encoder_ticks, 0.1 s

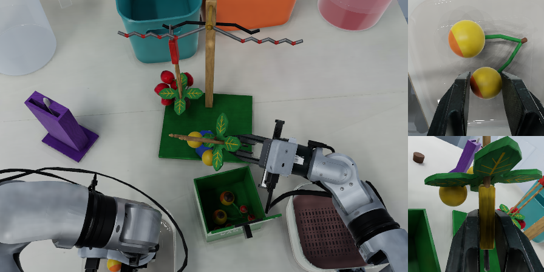R joints -40 -61 39 19 42 -32 46, 338 -99 140, 40 91 -13, 82 -30 49, 12. L joints -110 31 -107 -21 95 -66 10, 190 78 24, -1 18 -98, 99 -16 -4, 27. Camera 80 -32 682, 45 -4 -89, -9 -100 0
1593,1354,2487,2264,2528,1683,2571,12,793,2400,830,1813,3133,1296,2165,27

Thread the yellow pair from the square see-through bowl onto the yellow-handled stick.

1593,1354,2487,2264,2528,1683,2571,0,638,2486,885,1747,3101,1257,2302,25
